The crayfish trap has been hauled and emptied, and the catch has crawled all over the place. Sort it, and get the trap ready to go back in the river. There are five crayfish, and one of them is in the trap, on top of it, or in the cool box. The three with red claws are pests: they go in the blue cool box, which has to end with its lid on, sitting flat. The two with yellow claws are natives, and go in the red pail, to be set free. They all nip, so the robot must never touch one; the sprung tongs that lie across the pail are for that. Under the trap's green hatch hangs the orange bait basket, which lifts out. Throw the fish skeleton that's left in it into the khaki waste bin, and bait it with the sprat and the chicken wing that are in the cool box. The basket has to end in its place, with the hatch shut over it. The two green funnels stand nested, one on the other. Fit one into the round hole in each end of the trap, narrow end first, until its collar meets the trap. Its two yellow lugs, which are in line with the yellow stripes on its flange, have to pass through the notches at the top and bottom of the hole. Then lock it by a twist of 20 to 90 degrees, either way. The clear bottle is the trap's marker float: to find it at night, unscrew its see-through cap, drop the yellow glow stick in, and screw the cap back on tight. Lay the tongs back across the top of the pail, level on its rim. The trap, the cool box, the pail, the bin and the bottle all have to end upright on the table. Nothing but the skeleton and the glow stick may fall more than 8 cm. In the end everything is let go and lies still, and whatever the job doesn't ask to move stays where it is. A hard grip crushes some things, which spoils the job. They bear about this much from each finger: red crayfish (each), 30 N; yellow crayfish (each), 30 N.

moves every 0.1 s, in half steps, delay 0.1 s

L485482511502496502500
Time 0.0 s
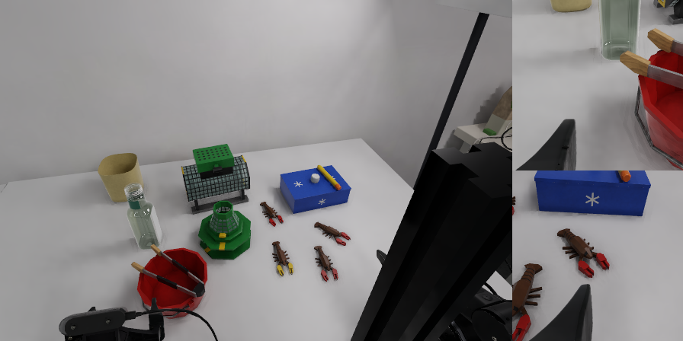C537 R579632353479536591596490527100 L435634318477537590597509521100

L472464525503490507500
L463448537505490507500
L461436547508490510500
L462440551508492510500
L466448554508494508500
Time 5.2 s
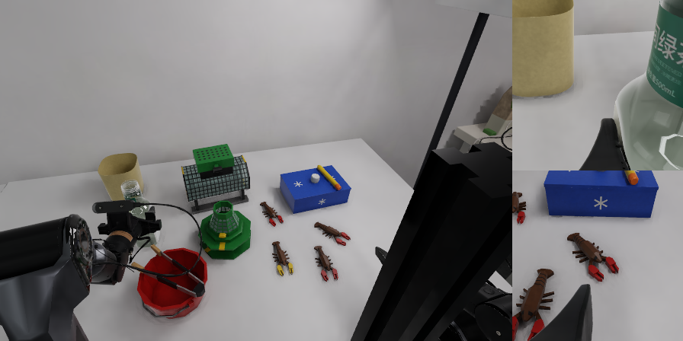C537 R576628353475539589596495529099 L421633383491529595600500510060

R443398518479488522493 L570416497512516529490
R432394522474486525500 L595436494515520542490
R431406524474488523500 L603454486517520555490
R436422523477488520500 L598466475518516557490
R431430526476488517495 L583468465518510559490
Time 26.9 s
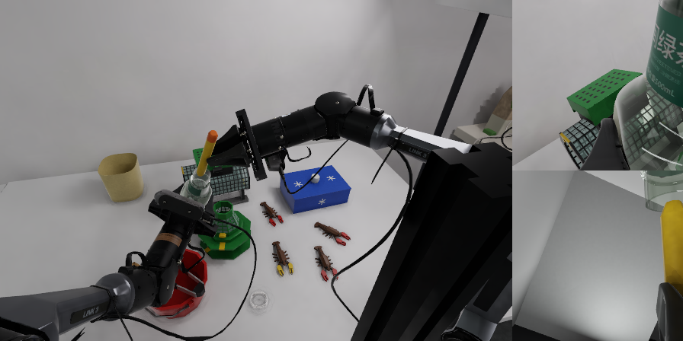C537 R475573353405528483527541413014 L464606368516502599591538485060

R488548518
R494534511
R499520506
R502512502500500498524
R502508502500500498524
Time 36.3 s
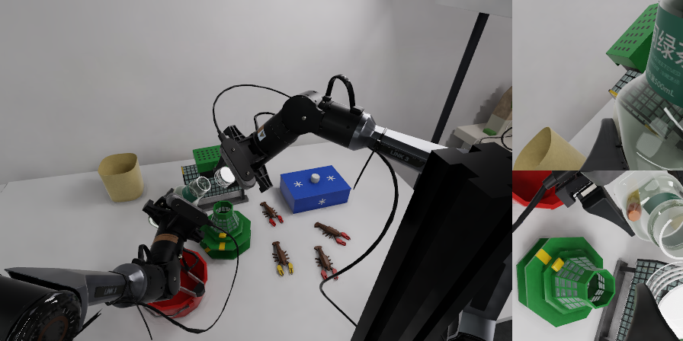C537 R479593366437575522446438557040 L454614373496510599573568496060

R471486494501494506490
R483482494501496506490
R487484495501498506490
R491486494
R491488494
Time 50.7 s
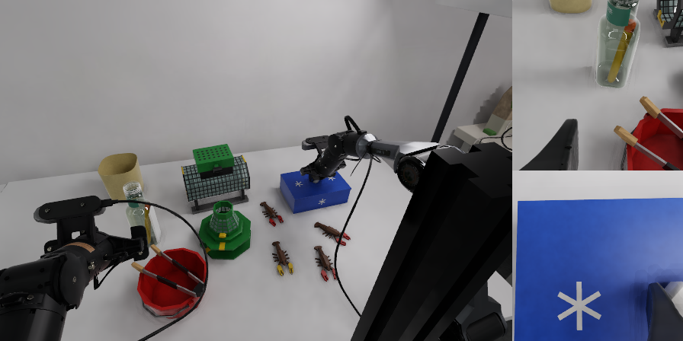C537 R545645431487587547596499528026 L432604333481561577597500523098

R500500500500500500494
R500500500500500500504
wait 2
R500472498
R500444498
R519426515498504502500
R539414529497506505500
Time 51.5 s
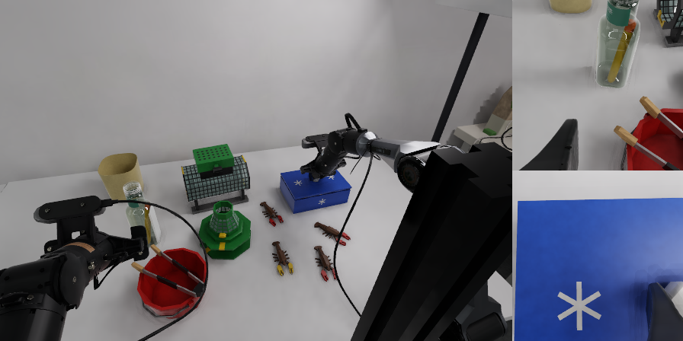C537 R545642431487588546596499528026 L432604333481561577597500523098

R578438556494510511500
R609474571489512514500
R631506574486510515500
R639518568486506517500
R635518556490500518500
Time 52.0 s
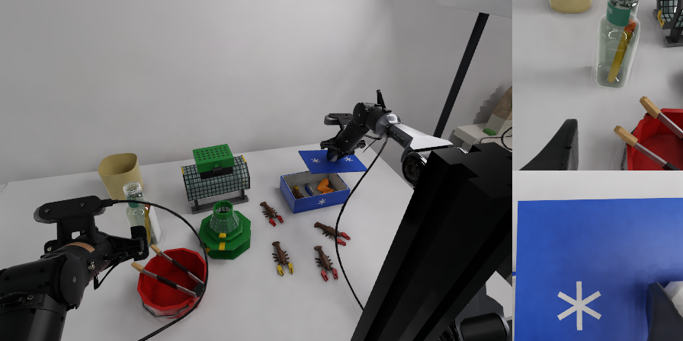C537 R563633445483588544598509519026 L432604333481561577597500523098

R628512549496496518500
R607524536503492503500
R584536527508488490500
R559544519511486478500
R545544520514486474500
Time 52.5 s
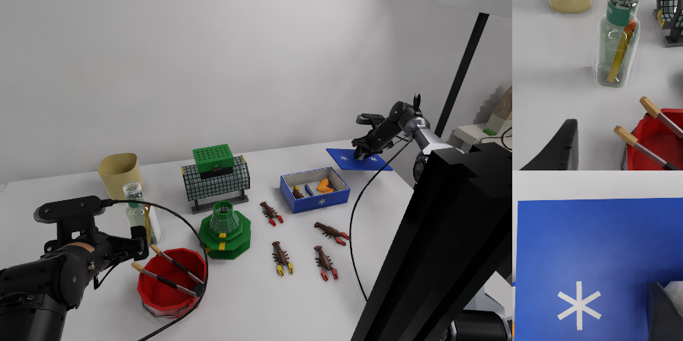C537 R587639454478588542597514521026 L432604333481561577597500523098

R538556514511488476500
R534566512509492477500
R525570508505494485500
R515568505504498491500
R510556502503498495500
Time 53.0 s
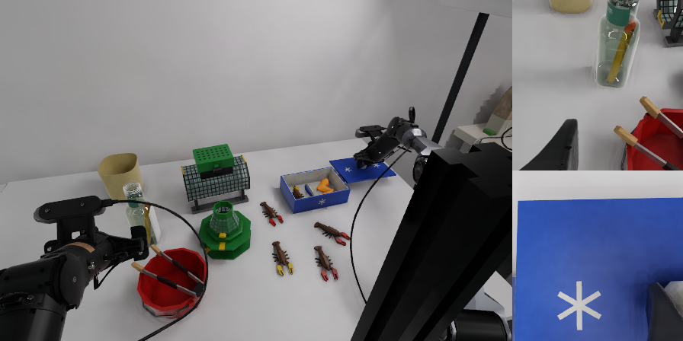C537 R592651456485587546596502528026 L432604333481561577597500523098

R505546503
R502526502
R500512502
R498504502502500498522
R498502502500500500522
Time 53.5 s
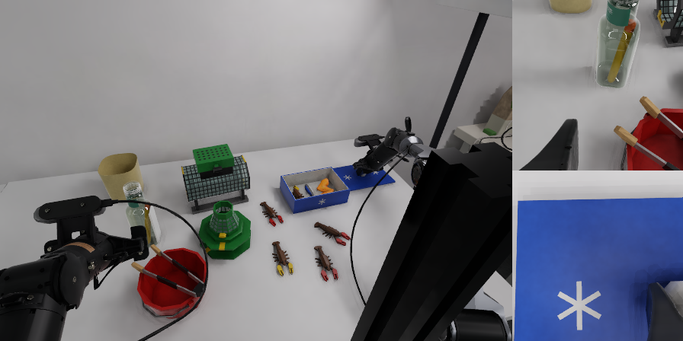C537 R594658456487587547596499528030 L432604333481561577597500523098

R498502500500500500514
R497502497
R497502497
R498502498
hold
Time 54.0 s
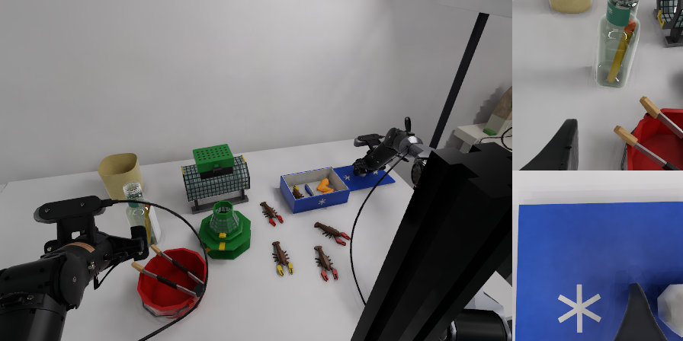C537 R593658456487587548596499528047 L432604333481561577597500523098

hold
hold
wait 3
R500468500 L473500492498486500500
R500436498 L444500484498472500500
R463412492500496500500 L408500463500454500500
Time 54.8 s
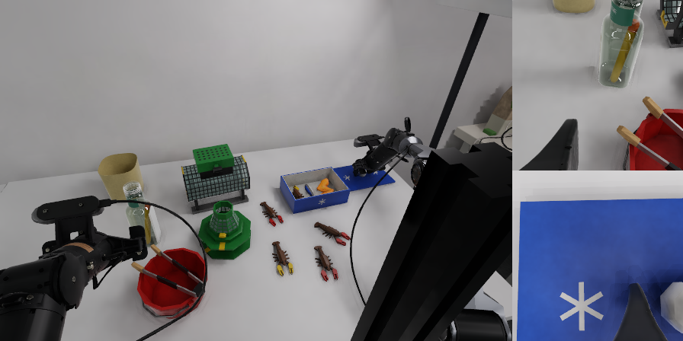C537 R593657456486587547596500528047 L430604333479562576596500527098

R430400484502492500500 L386498450500442500500
R388420471502488500500 L390498441500442500500
R357442460502484500500 L403500438500446500500
R348462446502484500500 L428500447498460500500
R351472440502484500500 L448500458498470500500
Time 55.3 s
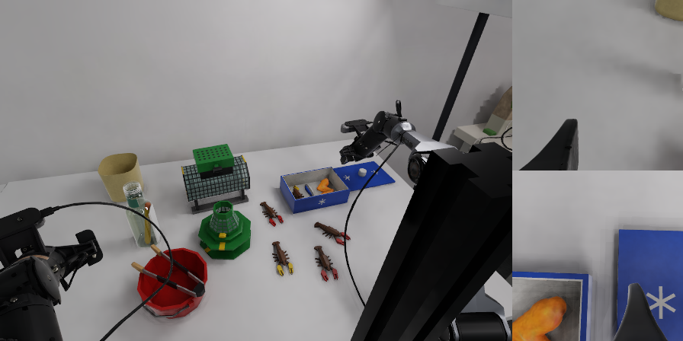C537 R574642451481587547594501535047 L409603322451561562579500562098

R359470434504486501505 L472502477498484500500
R364468429505486503505 L488500491498494500500
R371466418505486503500 L494500499
R374468413507484504500 L496500499
R380470402505484505500
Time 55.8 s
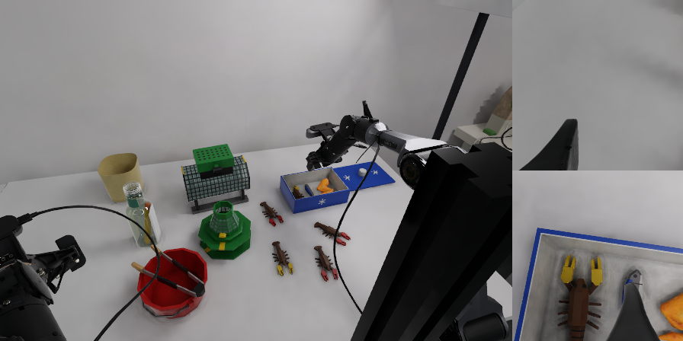C537 R543637435474586544589503546052 L404603318445561557572501569098

R386470397505482505500
R394472388505482505505
R399474381507482506505
R409476373507482508500
R416478369504480509500
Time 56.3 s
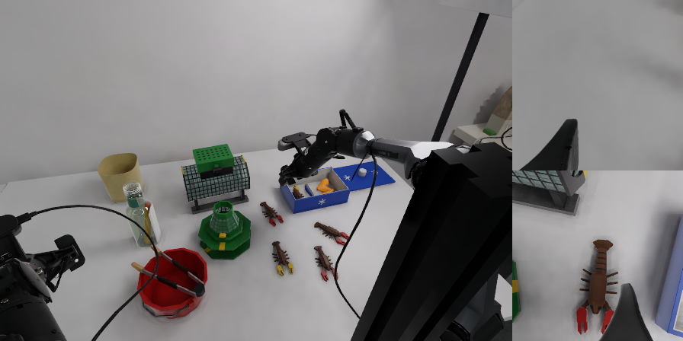C537 R520632411465584541582506557056 L404603318445562557572501569098

R426478363504480509500
R433480358504478509500
R435484359505476513505
R430486362505474515505
R409488373507470524500
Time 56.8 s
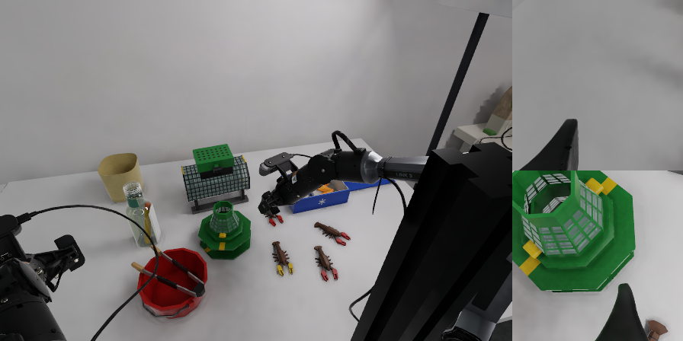C537 R505629381453581536571511570059 L404603318446562557572501569098

R391488384508468530500
R375488397511470535500
R368488403514472538500
R370502404521480535500
R375514401526486530500
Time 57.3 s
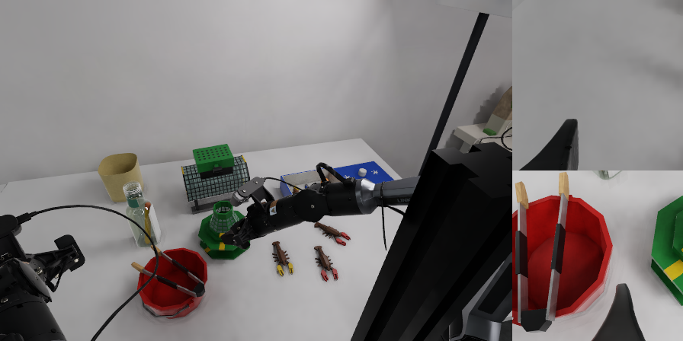C537 R481627356429565527551520584061 L404603318446562557572501569098

R402532405533496519500
R429544413539506511500
R465550437535514500500
R490548455533514491500
R501534478521510490500
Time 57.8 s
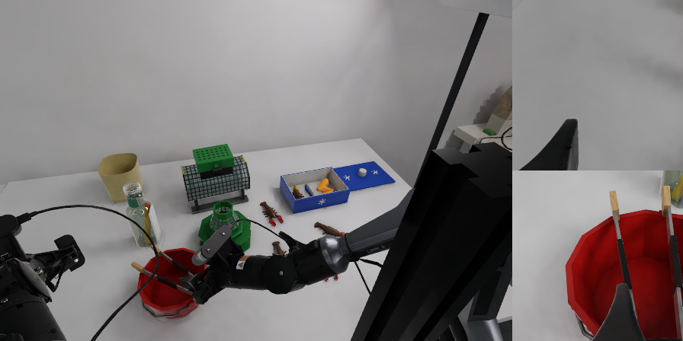C537 R464633336422550538547508588061 L404603318446562557572501569098

R503520497512506492500
R502510502507502497500
R499508504
R499508504
R498510502
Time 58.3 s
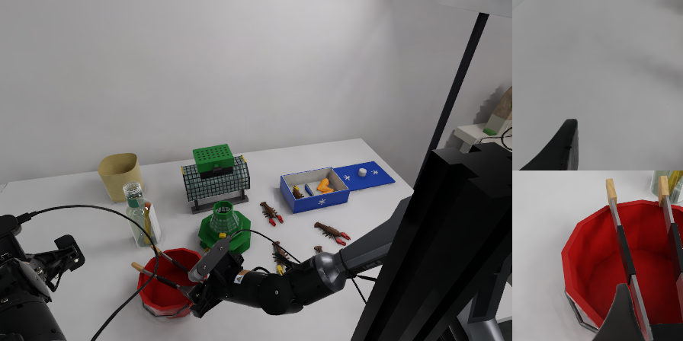C537 R464635335425549544551501586061 L404603318446562557572501569098

R498508500
R498504500
hold
hold
hold
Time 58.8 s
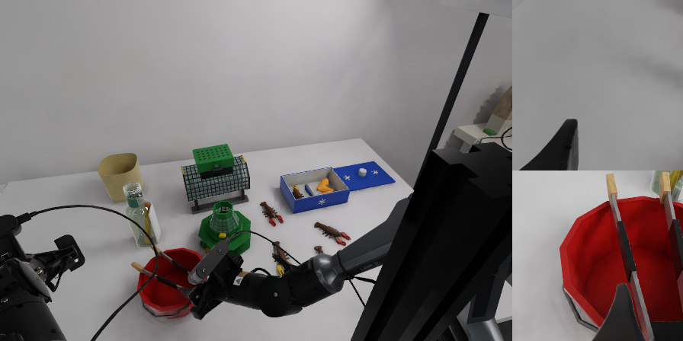C537 R464636335425549544550499586061 L404603318446562557572501569098

R479510512
R456520521
R443524526
R443522526
R452520522
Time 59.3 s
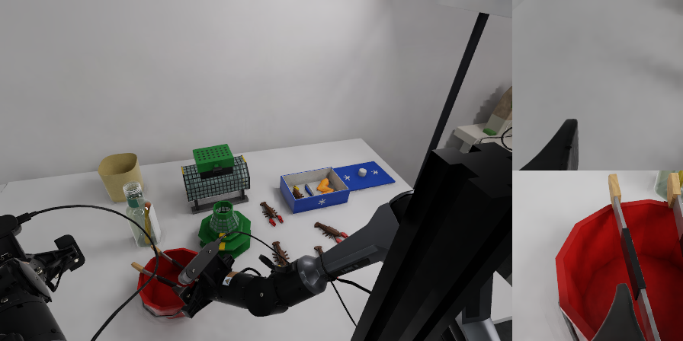C537 R458640338425549545551498586061 L404603318446562557572501569098

R457518519
R471510510
R483502504
R492496498
R494494499
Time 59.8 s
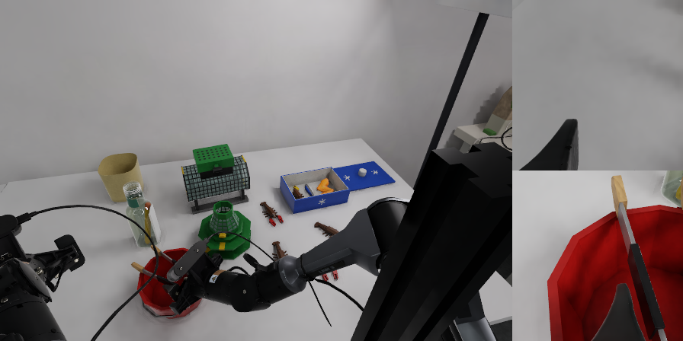C537 R453644341425549545551499586061 L404603318446562557572501569098

R494494499498496502494
R494494499498496502494
R496494499498498502488
R498494500498500502488
R498496500498500502488
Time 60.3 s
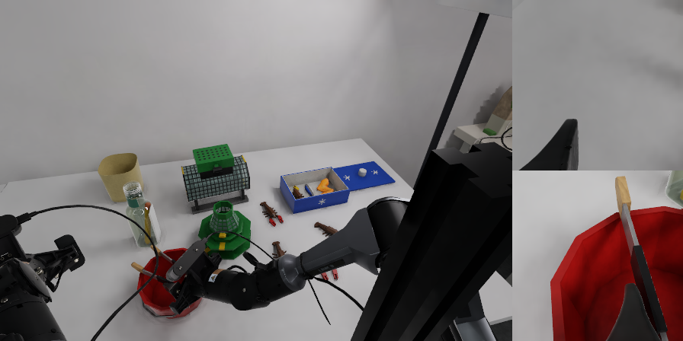C537 R452644341425549543549499587049 L404603318446562557572501569098

R500496500500500500491
R500496500500500500494
hold
hold
hold
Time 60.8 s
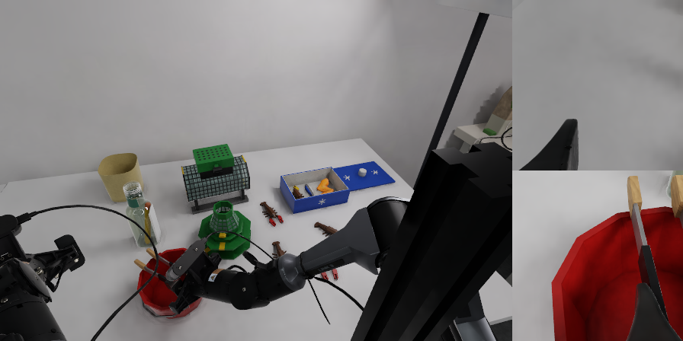C537 R452644341424549543549499587039 L404603318446562557572501569098

hold
hold
hold
hold
hold
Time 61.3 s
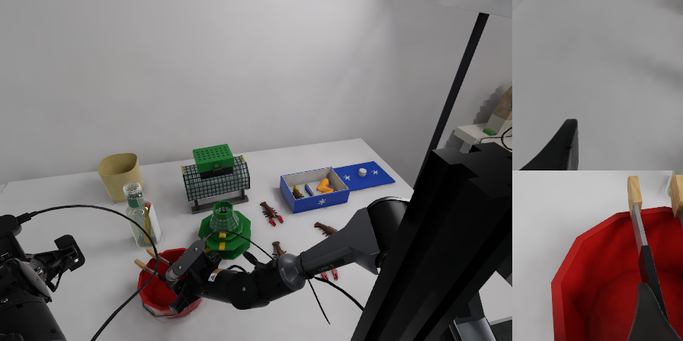C537 R452644341425550543549499587039 L404603318446562557572501569098

R500470500
R502442500
R502410492492494508500
R501392486484488517500
R518404473469480518500
R536424465460474514500
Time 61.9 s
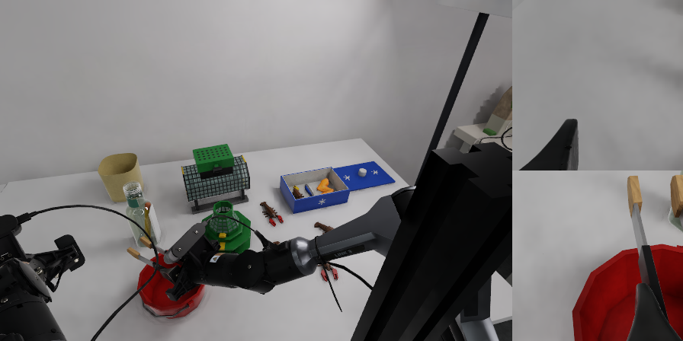C537 R452629340420548537546507589039 L404603318446562557572501569098

R570464468458480497500
R596498474457486482500
R593518486466492476500
R584526502477504472500
R557524511491508477500
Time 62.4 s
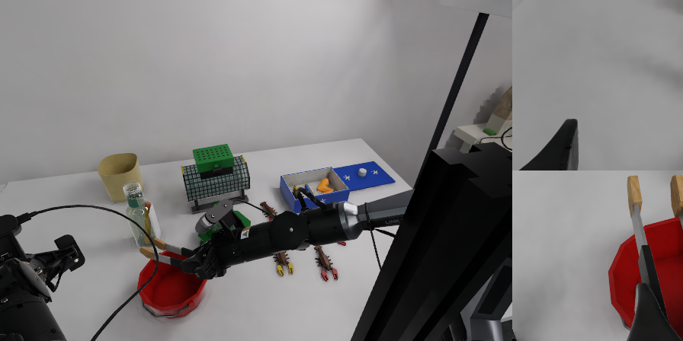C537 R466621335418556514537532588039 L404603318446562557572501569098

R585530525488518469500
R610538541486528462504
R628546549483538455500
R625550548485544456500
R619548547487548458500
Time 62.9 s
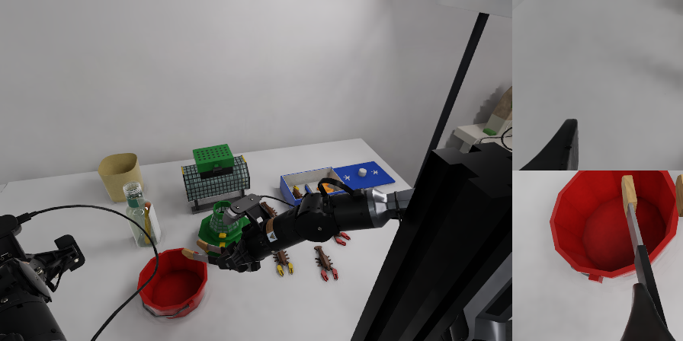C537 R485626340436574519557529577043 L404603318446562557572501569098

R608546538486550460500
R601544533486550460500
R595542525486550460500
R592536520488552461500
R582526518491550465500
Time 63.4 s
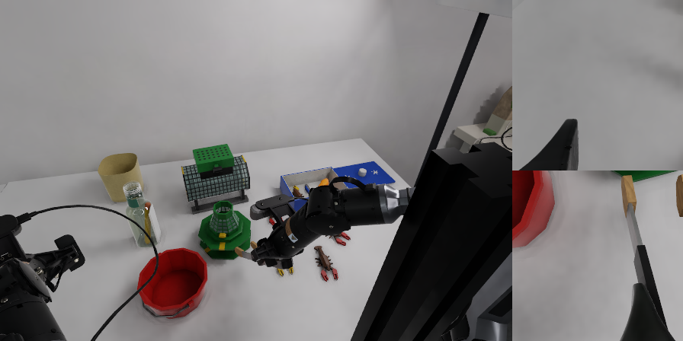C537 R506633346467590527585516551043 L404603318446562557572501569098

R574522518495546468500
R556518514497536475500
R544516512498528479500
R526514510501516486500
R515512507502508490500
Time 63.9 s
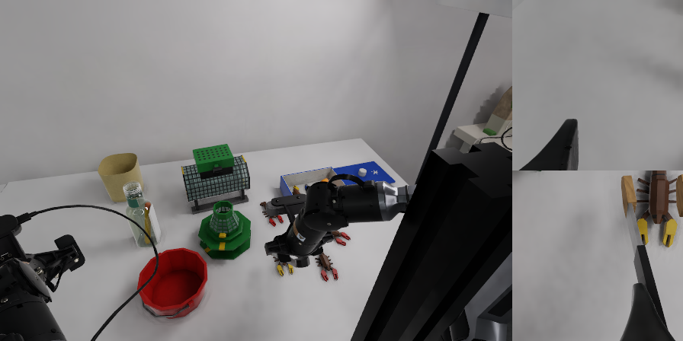C537 R518634348489595529596503527043 L404603318446562557572501569098

R507512508502504492500
R505512507501502494500
R503512507
R505512505
R505510505
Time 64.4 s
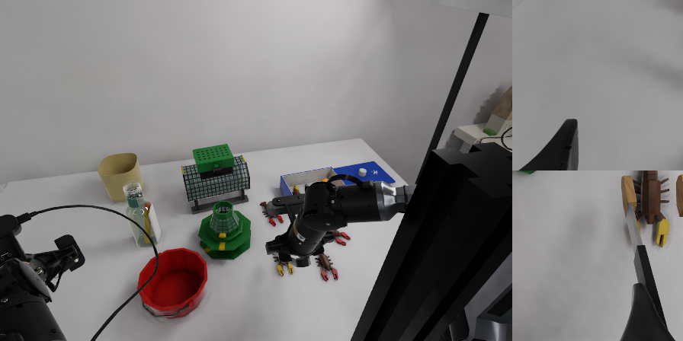C537 R518635348491595530597501525043 L404603318446562557572501569098

R503506503
R502504502
hold
hold
hold
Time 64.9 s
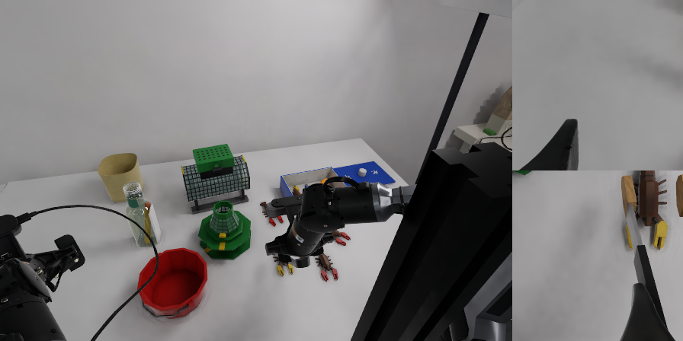C537 R519636349492595530597500525043 L404603318446562557572501569098

hold
R502520500498500500500
R503538503496502499500
R503546503
R498546500
R494528499
R494516499
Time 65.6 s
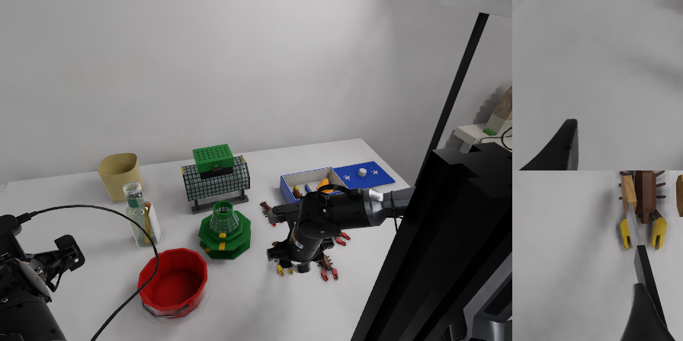C537 R520642349495596528597498523043 L404603318446562557572501569098

R496506499
R498504500
R498504500500498502494
R496504499500498502494
R498502498500498500488
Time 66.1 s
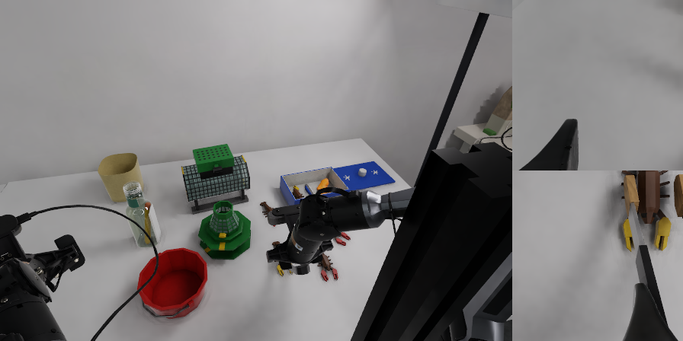C537 R520643349494596528597499523040 L404603318446562557572501569098

R498502498500498500488
R500502498500500500488
R500502498500500500488
R500502498500500500494
R500500498500498500494
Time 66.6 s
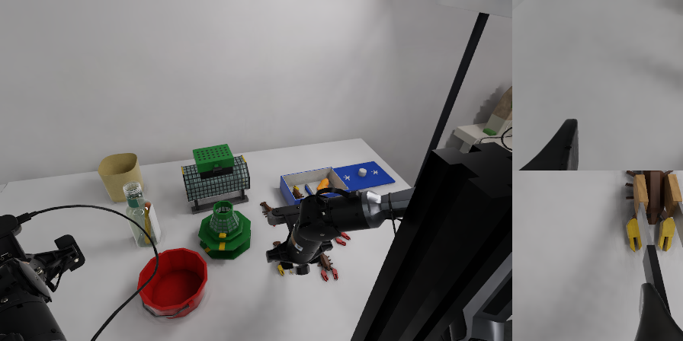C537 R519643349494596529597499524034 L404603318446562557572501569098

R500500498500500500494
R500500498500500500504
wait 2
R500470498
R501438496
R491402475499486504500
R481374455498474510500
R463380435499454514500
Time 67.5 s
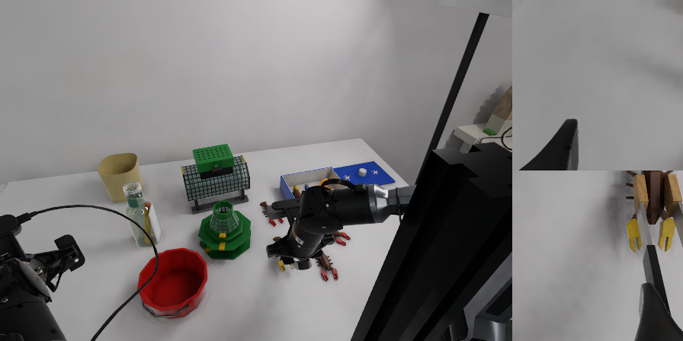C537 R519636348493596529596499527034 L404603318446562557572501569098

R453392424499444514500
R421422440500436510500
R393442458502434509500
R367468479505432505500
R356490486506432501500
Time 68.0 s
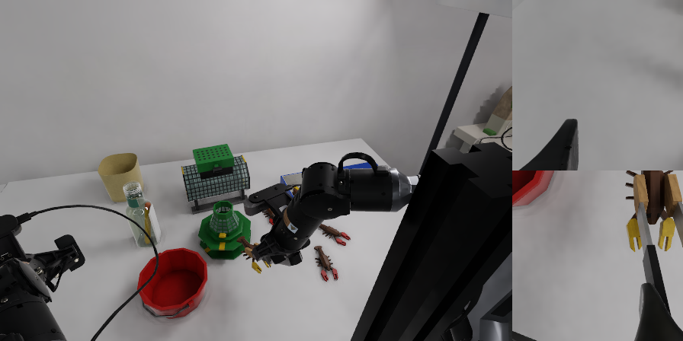C537 R505620338476594523579505562034 L404603318446562557572501569098

R365500491506436501500
R379502492505442503500
R408500490505456503500
R428496490503466505500
R446494492503474505500
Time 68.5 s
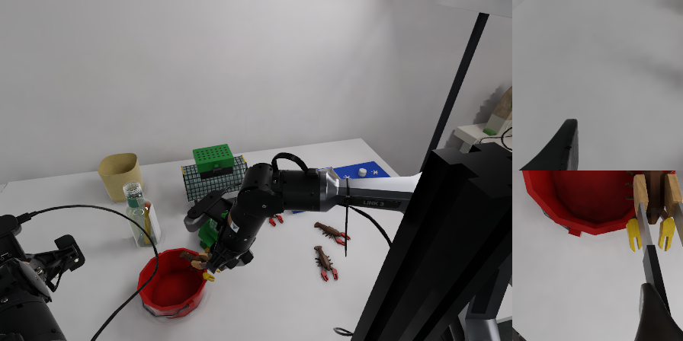C537 R481623337470594516550501587034 L404603318446562557572501569098

R453494492503478505500
R457498492501480504500
R457502492502480502500
R462512494500484500500
R471518494499488496500
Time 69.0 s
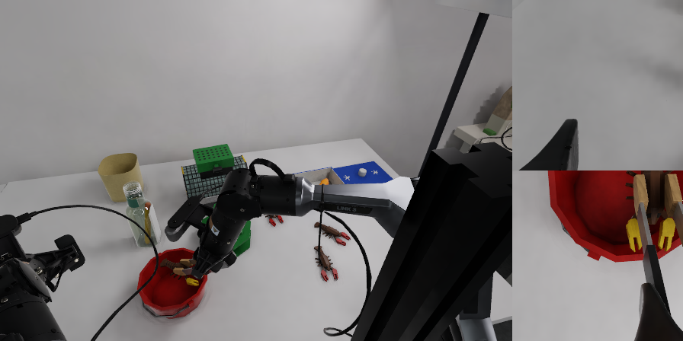C537 R472626337468594513537499593034 L404603318446562557572501569098

R479524493495494493500
R485526495495496493500
R489528494495496495500
R491528494
R491528496
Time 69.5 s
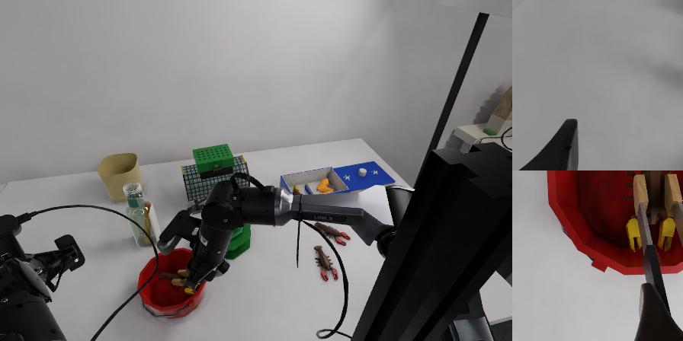C537 R470635337474596511534498594034 L404603318446562557572501569098

R489532495
R491522496
R491508496
R493496496499500504514
R495492497500500502508
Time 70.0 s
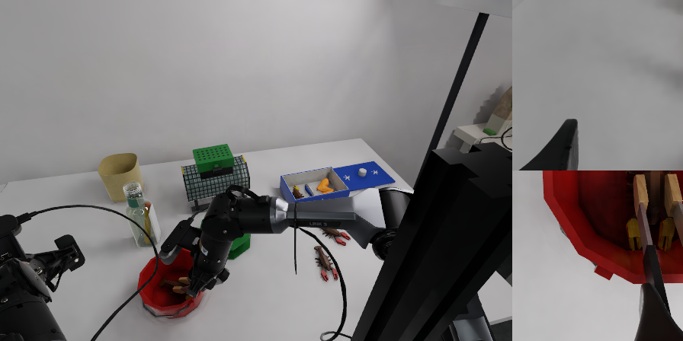C537 R469640337474596511533498594036 L404603318446562557572501569098

R495492497
R495492497
R495492497
R495492497
R497494497
